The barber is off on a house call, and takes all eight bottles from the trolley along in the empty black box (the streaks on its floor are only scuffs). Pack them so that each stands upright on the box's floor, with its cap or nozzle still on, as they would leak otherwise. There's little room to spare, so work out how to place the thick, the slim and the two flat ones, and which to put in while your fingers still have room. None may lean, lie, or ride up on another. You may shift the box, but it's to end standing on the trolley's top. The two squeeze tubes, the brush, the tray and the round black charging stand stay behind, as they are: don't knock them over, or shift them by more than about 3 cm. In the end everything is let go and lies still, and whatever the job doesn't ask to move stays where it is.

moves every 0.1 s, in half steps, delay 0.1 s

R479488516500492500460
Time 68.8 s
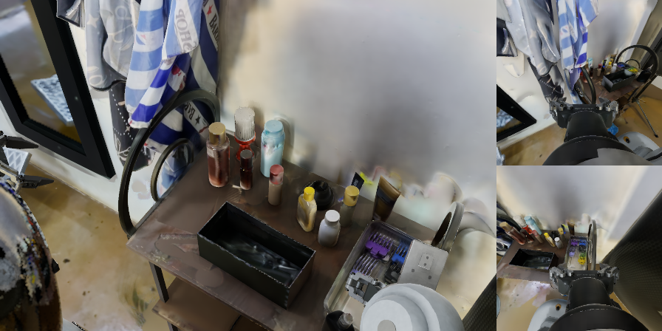C550 R558681338525581553590502456102e571607214 L401683407570558541549503413102e322650292

R461476531499482498460
R454476547499474498460
R454484554499472498469
R468492543497480499481e496452544
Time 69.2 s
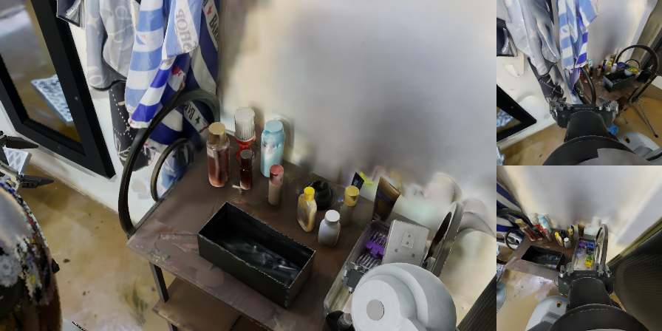C550 R550678345517581556595501469057e572602220 L401683407570558541549503413102e322650292

R472500545497476499490e493454548
R472506555498468497500
R484506534497480499500
R484510534497480499500
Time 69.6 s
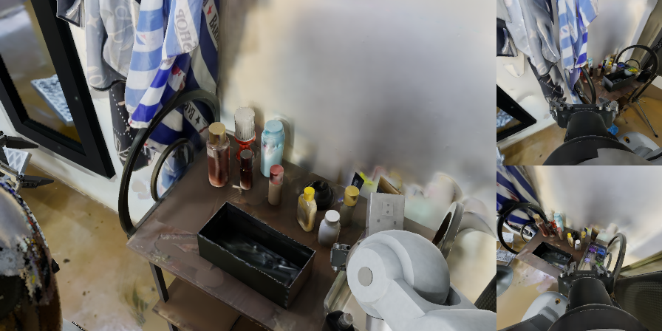C550 R543678354508582557599500487043e571594229 L401683407570558541549503413102e322650292

R478514550499470498500e491464554
R477520556497466499500e487458567
R489520553496466498500
R491524554496466498500
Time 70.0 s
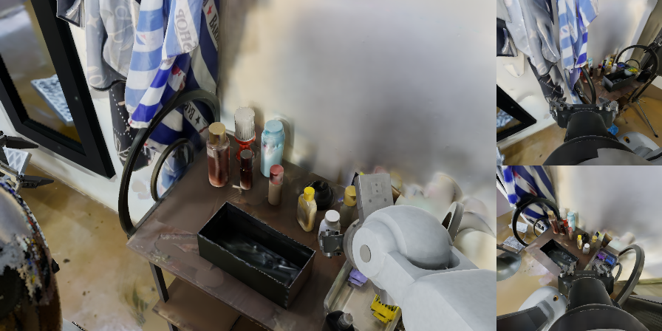C550 R538680363496582557600500507042e570589239 L401683407570558541549503413102e322650292

R489524555497466499500e486476577
R489526555497466499500e477466580
R499526553495468496500
R498528554496468498500
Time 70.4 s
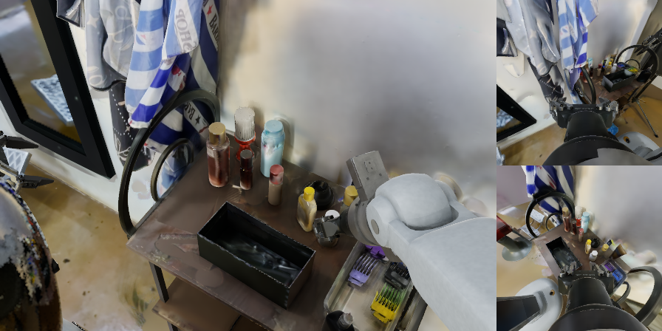C550 R533686375480584551593499537042e568585256 L401683407570558541549503413102e322650292

R498528559497466499500e473488590
R499528560497466499500e466490597
R507530560498466497500
R506534563498466497500
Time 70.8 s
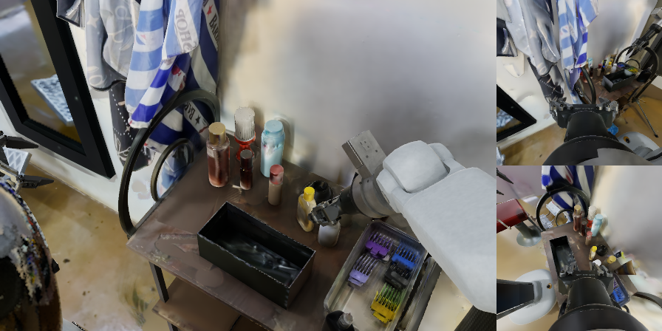C550 R531691386468585542580500560042e563585274 L401683407570558541549503413102e322650292

R507536568498466497500
R509530568499472498500
R513526563500478500500
R511520553500482500500
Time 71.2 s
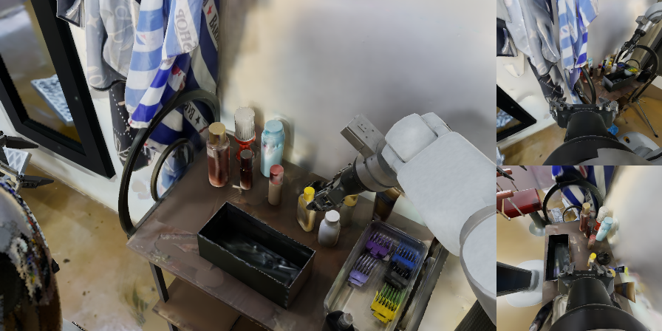C550 R531697396461586533565501576042e559592290 L401683407570558541549503413102e322650292

R508514538499488498500
R508510531501492497500
R509508528502492499500e500536522
R507508522500494500500e505540518
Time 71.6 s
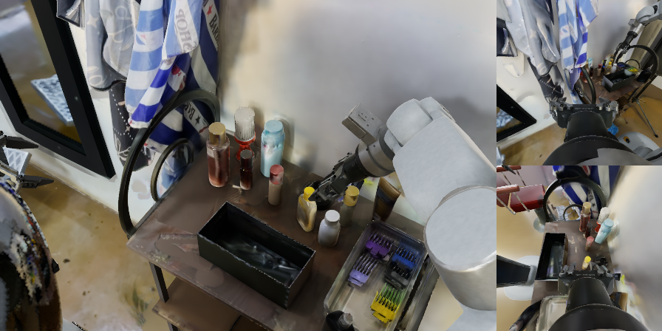C550 R532700404458586528556500583042e556599300 L401683407570558541549503413102e322650292

R504504521499496503500
R502502518
R503504515502498499500
R501504512500496500500
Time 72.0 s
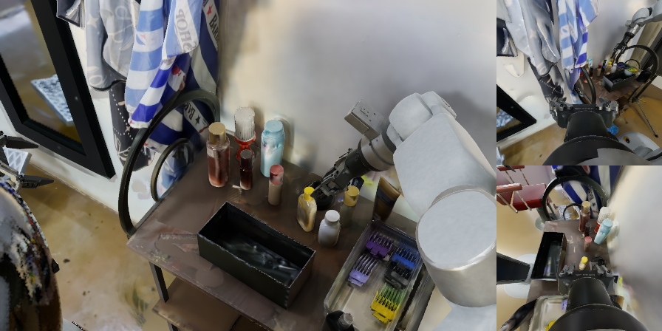C550 R533702408457586526553501585042e556605304 L401683407570558541549503413102e322650292

R501504512e501526509
R503504512500496500500e504528507
R499500510
R503500508
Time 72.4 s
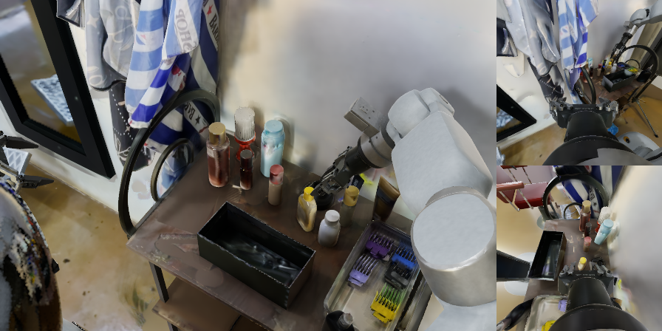C550 R534703409456586524550501586042e555609306 L401683407570558541549503413102e322650292

hold
hold
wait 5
R491524504
R481548508
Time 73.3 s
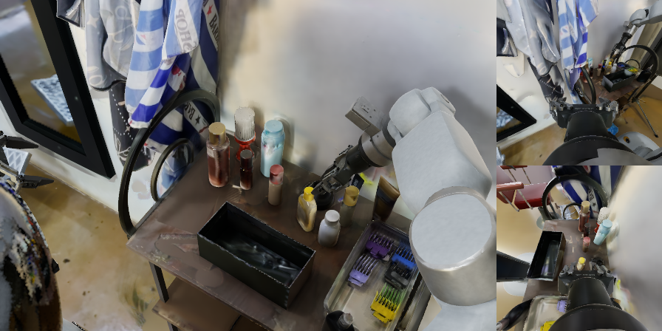C550 R534704410456586525550501586042e555610307 L401683407570558541549503413102e322650292

R477550506
R484538506
R496520505502500499467e507522500
R500512500502500499467e511518495
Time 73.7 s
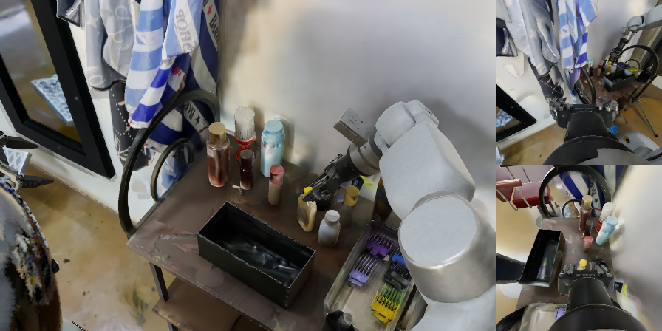C550 R530712412456586524550501587038e554615309 L401683407570558541549503413102e322650292

R498500501501502502477
R502500499498502501487
R501478497500504500487
R499454496500506500487
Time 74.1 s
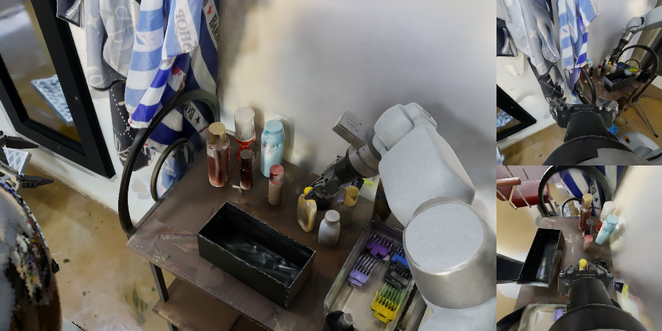C550 R530712411456586525551501586023e556615307 L401683407570558541549503413102e322650292

R498426489501520502490e531456453
R498412482500532500490e539444433
R488418467501536502490
R480430463503536501490
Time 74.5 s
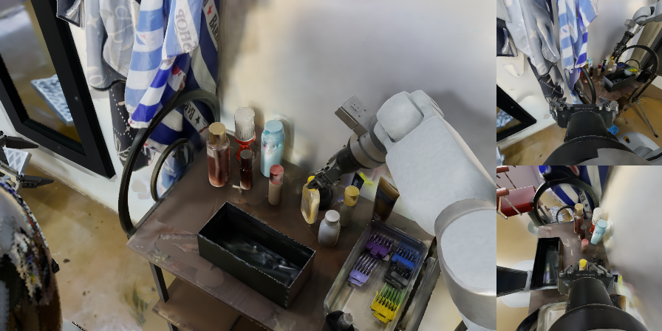C550 R531701410461587531563501578023e560609300 L401683407570558541549503413102e322650292

R478450450500534500490
R476456446500534500490e511438433
R475466445501536502490e502436438
R483476439499536498490
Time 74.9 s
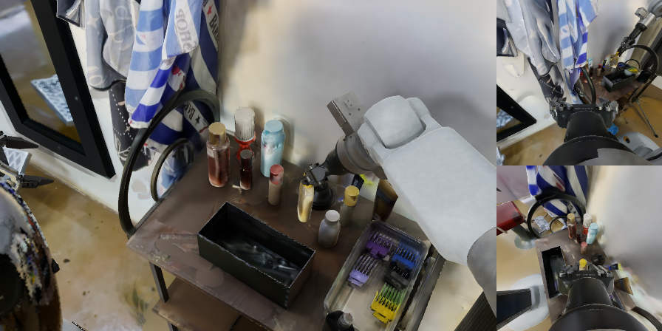C550 R527688402472586543584501554023e566597284 L401683407570558541549503413102e322650292

R483484435497536499490
R478484435497536499490e485440452
R478486435499534498490e476436456
R479488432501534497490
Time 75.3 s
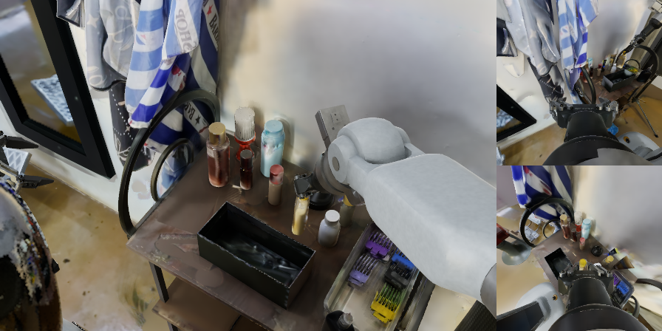C550 R525684392483586548595502531023e565588275 L401683407570558541549503413102e322650292

R482486433499532498490
R481486443499526498490e462440468
R487486456499520498490e458442477
R492492467498512497490
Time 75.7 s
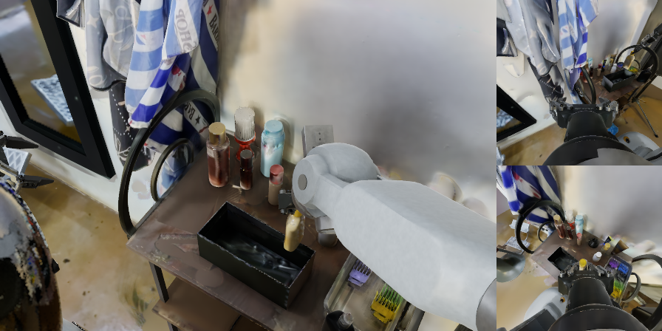C550 R521681380496586551600502505023e559576267 L401683407570558541549503413102e322650292

R492482462501514497490
R487472451502520499490
R488478467500512500490
R495492489
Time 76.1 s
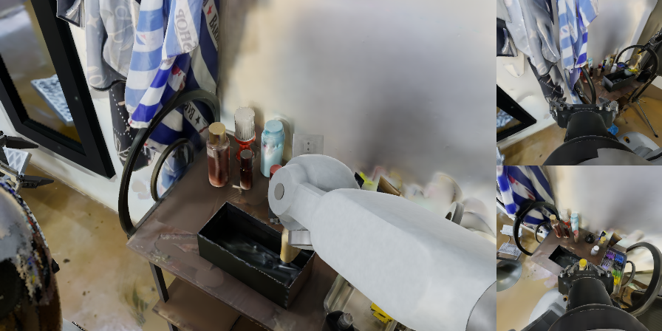C550 R520678372503586551600501494023e554570263 L401683407570558541549503413102e322650292

hold
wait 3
R502526499
R501554497500498500490
R496578491
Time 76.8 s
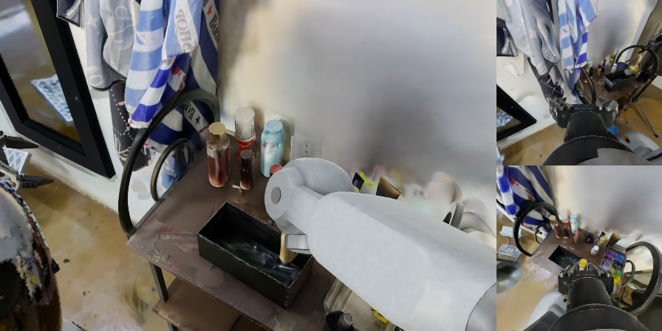C550 R519680372503586551600501493023e554570263 L401683407570558541549503413102e322650292

R494580492
R496552493e524534525
R497552492e527540523
R496560498
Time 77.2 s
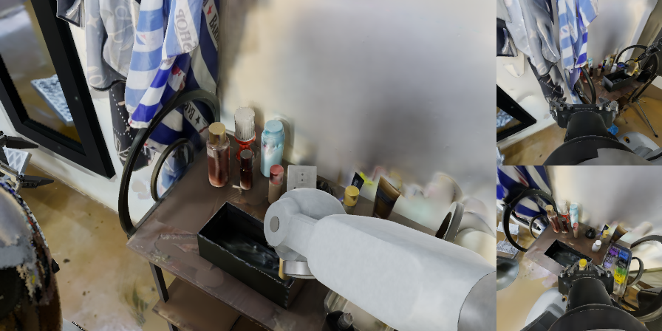C550 R519692371503586551600500493023e558576270 L401683407570558541549503413102e322650292

R497572488
R500568486
R500556486
R498546487
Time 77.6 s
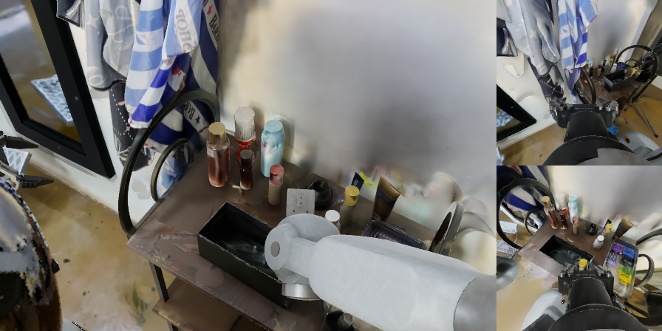C550 R519705370503586551600501493023e561583275 L401683407570558541549503413102e322650292

R498534494e513526513
R498528497e512524511
R497514499
R501506502
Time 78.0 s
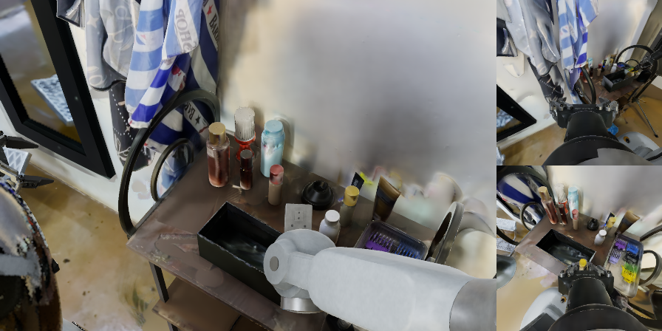C550 R519711369503586550600501494023e563587278 L401683407570558541549503413102e322650292

R501502502502500499514
R501502502500500500509
R499500498500500500506
R499498498
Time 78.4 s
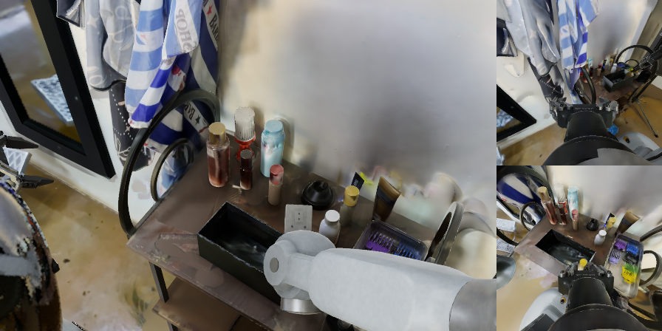C550 R519711369503586551600500494030e563587278 L401683407570558541549503413102e322650292

R502476503
R507454507
R518438524501500502521
R529434536501500502521
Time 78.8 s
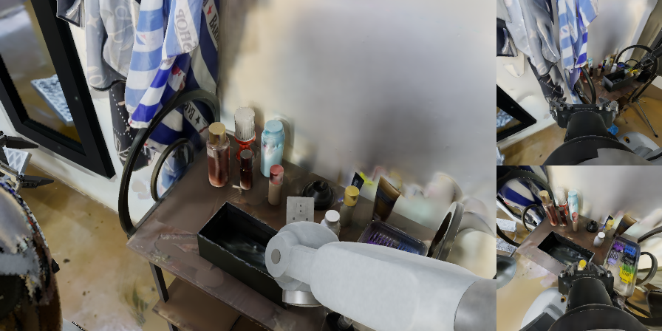C550 R520706369502587550600501494034e563585275 L401683407570558541549503413102e322650292

R523458528502500499514
R511484512
hold
hold
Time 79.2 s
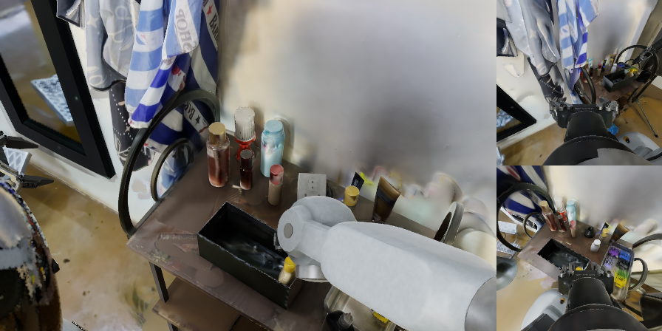C550 R523699374503586550600500494050e562582272 L401683407570558541549503413102e322650292

hold
R507504514501500502500e500504507
R529516550504496502500e501514526
R560532587503494501500e499526549
R589544602500494500500e496536563
R599548598499492498500e494538564
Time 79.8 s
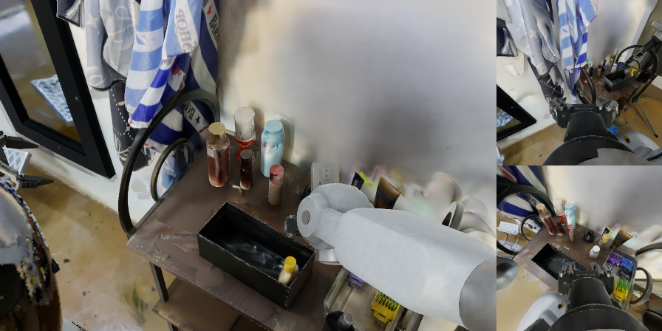C550 R530703385498586552600502499050e562585278 L401683407570558541549503413102e322650292

R596544576498494497500e495536554
R566532545498496497500e496526537
R532514519e498512516
R506504506
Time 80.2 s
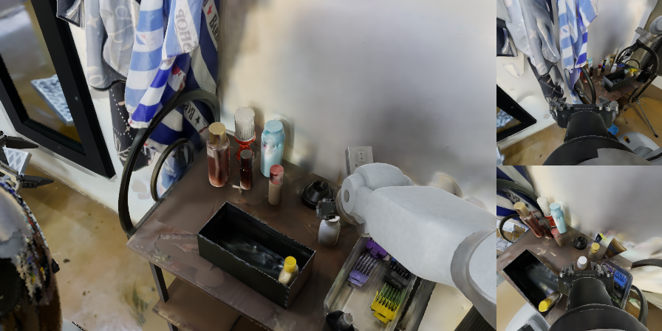C550 R545710398497586551600501504050e561591287 L401683407570558541549503413102e322650292

hold
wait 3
R499526510
R499550520
R498552516
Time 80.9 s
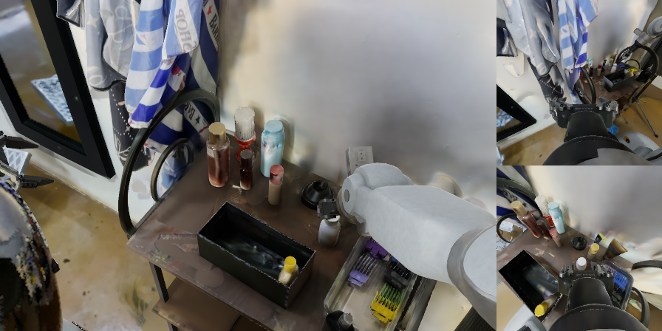C550 R545714400497586551600501504050e561593289 L401683407570558541549503413102e322650292

R501538512
R501520509500500500467
R501510504500500500467
R502502503500500500476
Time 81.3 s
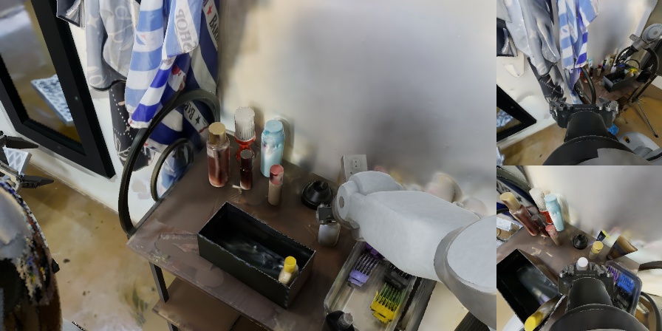C550 R544720402497586550600501504036e560598294 L401683407570558541549503413102e322650292

R501500502500500500487
R498482497500500500487
R494462494500500500487e504482481
R481432486502504499490e499462467
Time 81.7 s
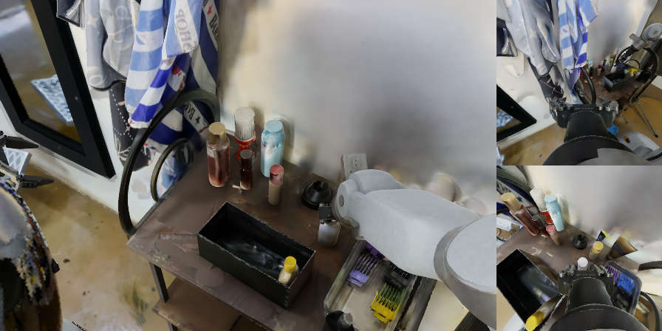C550 R544720402497587550600501504031e560597294 L401683407570558541549503413102e322650292

R467414479503506501490
R447408468503506501490
R445410460500508500490
R434416455500506500490
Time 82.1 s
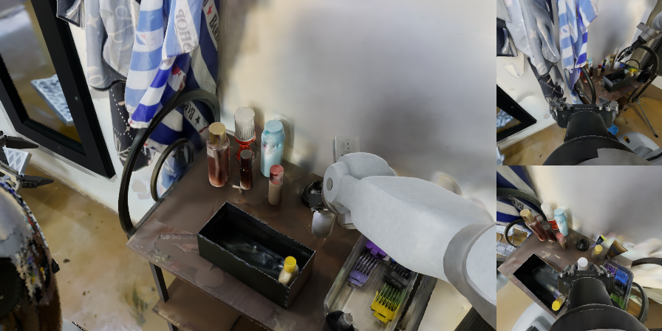C550 R537703396500586550600501498031e559587285 L401683407570558541549503413102e322650292

R435416457502506499490
R433424453502506499490e471442457
R433426453502506499490
R443442461
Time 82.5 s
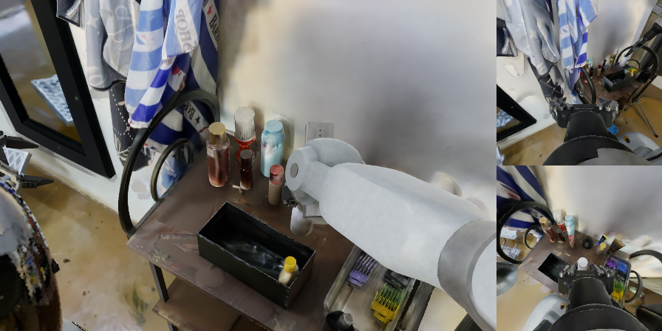C550 R525687387503586550600501492031e554575278 L401683407570558541549503413102e322650292

R454456471502500499490
R477478484e502496484
R491492494e508506494
hold
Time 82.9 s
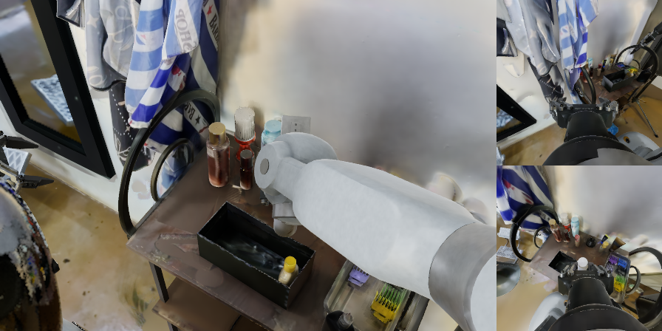C550 R517679382504586551600500491031e551570273 L401683407570558541549503413102e322650292

hold
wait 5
R500526500
R499552498
R496574493
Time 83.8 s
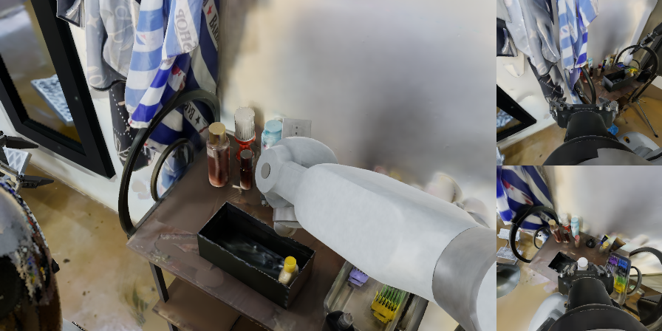C550 R517682383504586552600501491031e553572274 L401683407570558541549503413102e322650292

R493578493e530552535
R494562492e535554527
R493560493
R496562501
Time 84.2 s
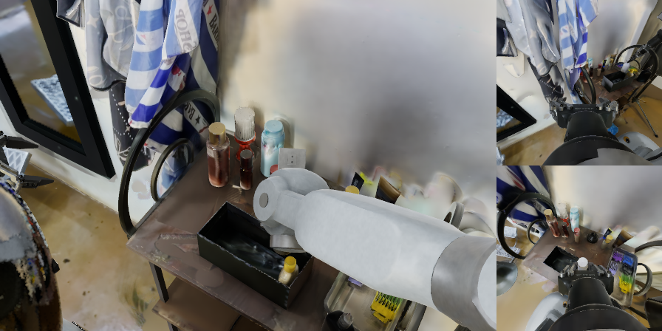C550 R517695382504586551600500491031e557581280 L401683407570558541549503413102e322650292

R501572494
R504572495e522554526
R509564496e525556519
R512556497
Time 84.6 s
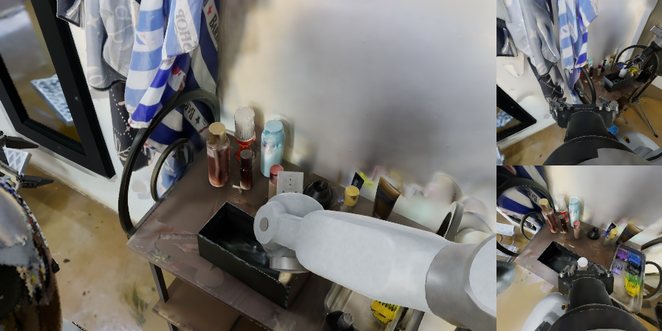C550 R517708381504586551600500492031e560589286 L401683407570558541549503413102e322650292

R513544498
R511538498
R504528499
R500524500
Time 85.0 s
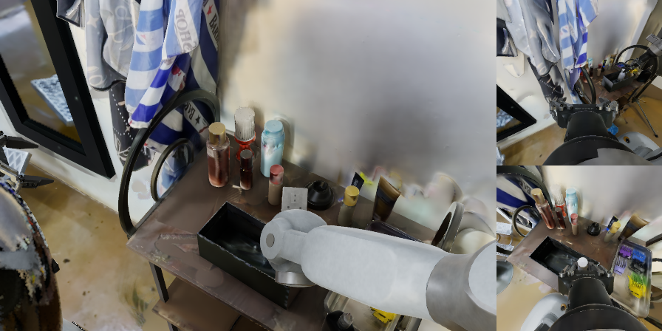C550 R519716381504586551600501491031e563595288 L401683407570558541549503413102e322650292

R498516501
R500510500
R501504502500500500514e506512498
R501502502500500500510e506512498
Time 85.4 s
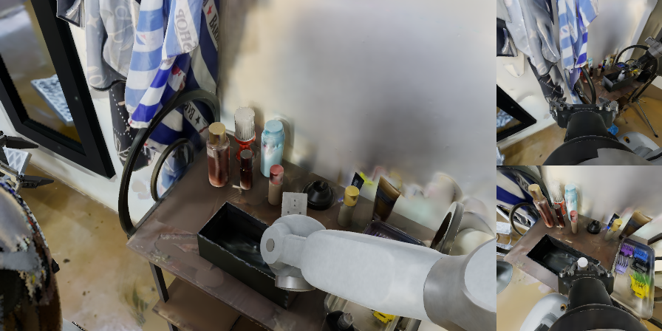C550 R519719381504586551600501491032e563597289 L401683407570558541549503413102e322650292

R501500502500502500507
R501498502
R499476506500500500510
R499452513500500500510
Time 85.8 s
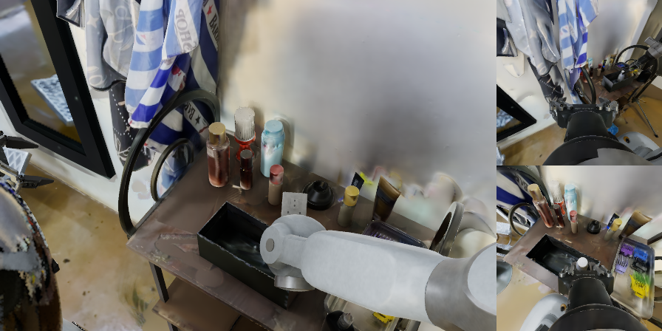C550 R519719381504586550600501491041e563597289 L401683407570558541549503413102e322650292

R498436533501500502507
R501434545
R503458534
R500484514
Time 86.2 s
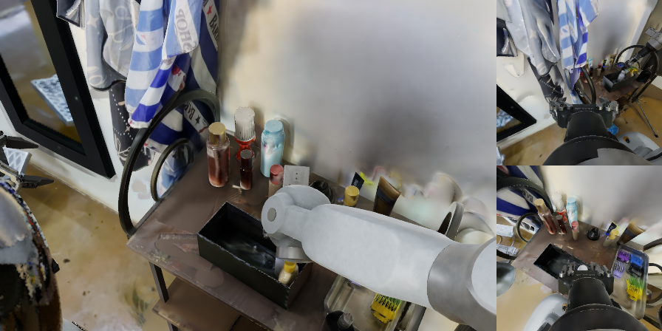C550 R519708386504586550600501491049e562593287 L401683407570558541549503413102e322650292

hold
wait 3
R499500520503498501500e495502511
R499500570510490501500e485506532
R501498624517482501500e472514555
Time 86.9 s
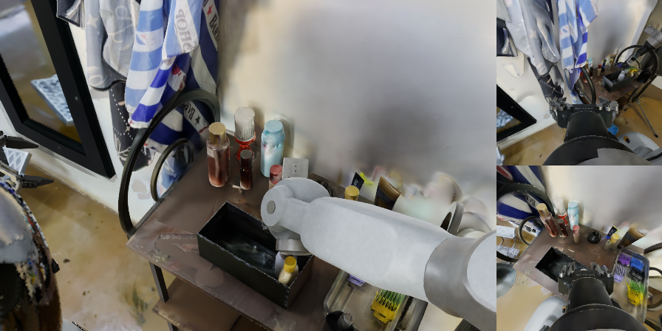C550 R519707389503586551600502491049e561592288 L401683407570558541549503413102e322650292

R502496650520476501500e463522568
R502496648519474499500e459526568
R503496620514476496500e462524559
R504498574509484496500e475516538
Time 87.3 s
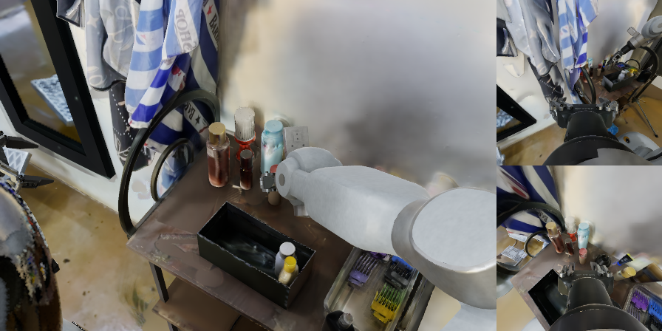C550 R516706416491578561599503510049e554596300 L401683407570558541549503413102e322650292

R505498533504496499500e488506515
R506500508
hold
hold
